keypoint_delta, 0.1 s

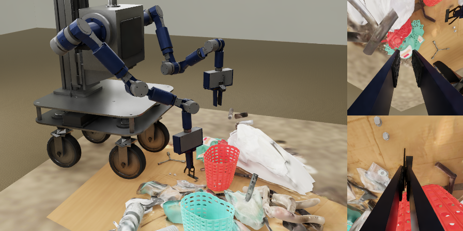R 77 880 1714, 7 100 -6, 72 -1 69, 4. L 225 649 1967, 0 100 0, -85 0 -53, 20. Camera 939, 0 34 94, 100 0 0

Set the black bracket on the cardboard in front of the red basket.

R498502499503499502497500496 L501500498496499497504499502
